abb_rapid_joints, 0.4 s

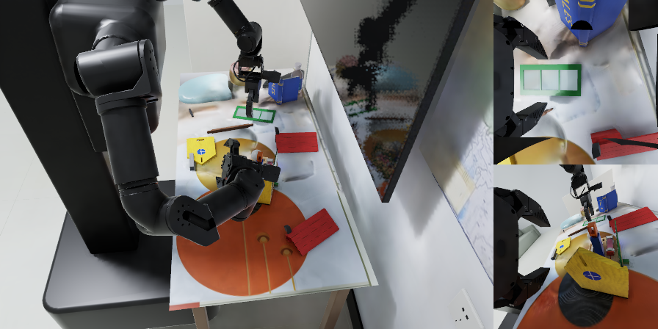R joints -12 -44 49 -99 -138 46 -33, 196 4 138, -23 78 -58, -30 -62 -72, 104. L joints -74 60 -122 -77 93 39 2, 343 424 11, -1 0 -100, -31 -95 1, 108. Camera 194 -895 1032, 7 70 -71, 100 -9 0
T_ROB_R: MoveAbsJ [-11.7,-44.4,48.7,-98.9,-137.7,45.5,-32.5], vmax, fine, tool0;
T_ROB_R: g_MoveTo 104.2;
T_ROB_L: MoveAbsJ [-74.4,60.5,-121.8,-76.9,93.4,38.7,1.8], vmax, fine, tool0;
T_ROB_L: g_MoveTo 107.6;

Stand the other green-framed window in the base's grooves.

T_ROB_R: g_MoveTo 103.6;
T_ROB_L: MoveAbsJ [-72.7,59.0,-122.0,-74.5,93.1,37.4,0.8], vmax, fine, tool0;
T_ROB_L: g_MoveTo 106.8;
